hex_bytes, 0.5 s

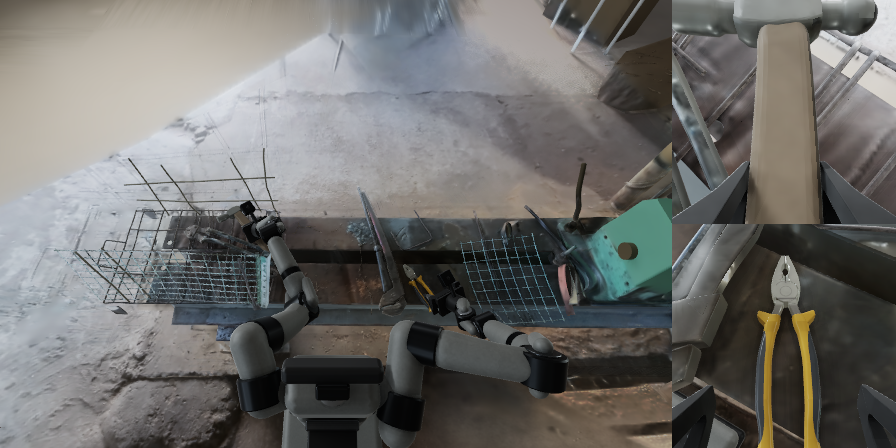R 353 1138 466, -35 68 65, 88 0 48, 77. L -315 1158 729, -52 70 49, 76 11 64, 36. Camera 1231, 1 84 54, 100 -1 0

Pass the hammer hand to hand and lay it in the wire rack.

7FA7FE7FF8037F680C21078A8338D58047D87F4FFF
